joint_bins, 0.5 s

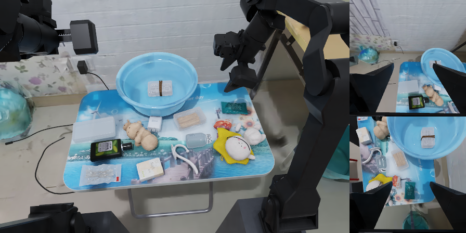R joints 0 108 94 -74 -20 -84, 361 -170 146, 4 34 -94, 99 -10 1, 85. L joints -1 70 73 -44 -1 -1, 353 226 284, 75 0 -66, 1 -100 1, 86. Camera -97 9 578, 61 -4 -79, -8 -100 -1

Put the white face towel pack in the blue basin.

116 118 114 126 119 117 253 128 128 128 128 128 128 254
